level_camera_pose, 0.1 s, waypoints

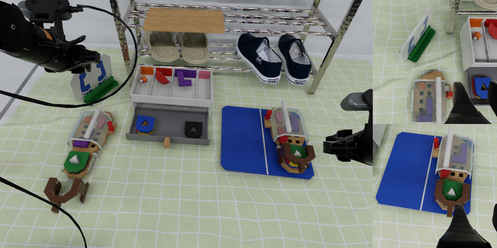R 309 375 275, -2 76 65, 100 0 4, 31. L -223 321 430, 8 76 64, 100 -4 -8, 29. Camera 579, 2 77 64, 100 -2 0
R577594319498576565600500504031 L444580358508576564600496492029

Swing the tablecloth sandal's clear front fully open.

R577594319497575566600500504032 L438595349505580559600500491030
